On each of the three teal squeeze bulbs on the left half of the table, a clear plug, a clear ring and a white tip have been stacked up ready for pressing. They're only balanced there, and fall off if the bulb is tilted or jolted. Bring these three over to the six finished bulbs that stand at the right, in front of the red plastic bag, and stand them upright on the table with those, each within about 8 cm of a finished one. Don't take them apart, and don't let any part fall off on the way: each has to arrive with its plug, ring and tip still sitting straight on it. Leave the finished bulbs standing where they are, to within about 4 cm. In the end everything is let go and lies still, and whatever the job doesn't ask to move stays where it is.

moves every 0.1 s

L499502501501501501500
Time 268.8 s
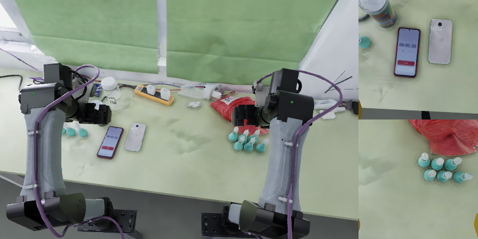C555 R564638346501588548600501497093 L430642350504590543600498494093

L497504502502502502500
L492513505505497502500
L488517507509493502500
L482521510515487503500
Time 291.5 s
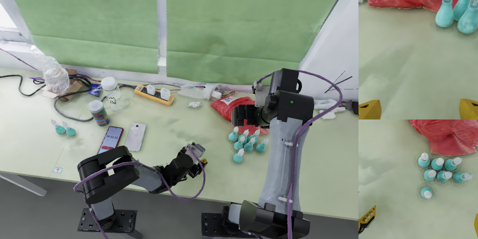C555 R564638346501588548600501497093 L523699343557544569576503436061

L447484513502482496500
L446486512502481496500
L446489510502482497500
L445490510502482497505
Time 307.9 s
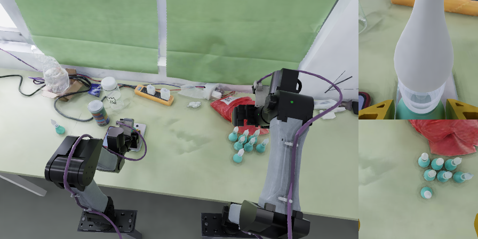C555 R564638346501588548600501497093 L451704376515546588599499484038

L545481508507511500500
L543481510507511499500
L545482511506511499500
L544486510505511499500
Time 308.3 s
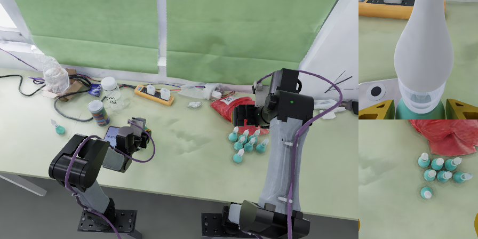C555 R564638346501588548600501497093 L465701376527543586596499471038

L544489508504511499500
L545491507503511500500
L547492506503511500500
L547492506503511500500
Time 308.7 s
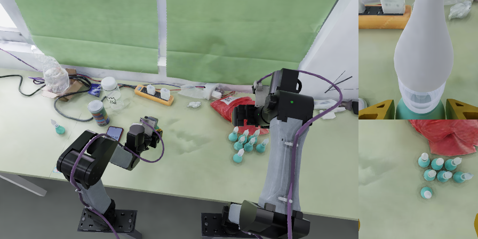C555 R564638346501588548600501497093 L479701377538543582591499459038

L547493506503512499500
L547493506502512499500
L546492505502512499500
L550492504502513500500
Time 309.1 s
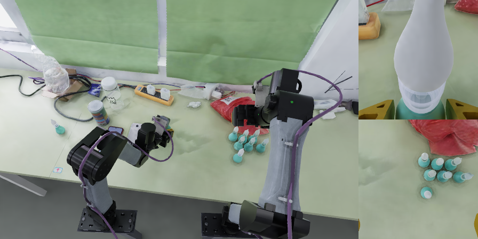C555 R564638346501588548600501497093 L492701377547542578586499449038

L551493503502514500500
L549495502502514500500
L550496501502514500500
L550496501502514499500
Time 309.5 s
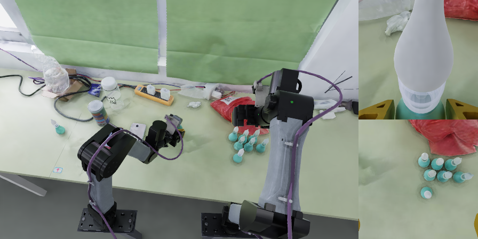C555 R564638346501588548600501497093 L506701378556542571579499438038

L550495501502514499500
L551495501502514499500
L552495500502515500500
L551495500501514500500
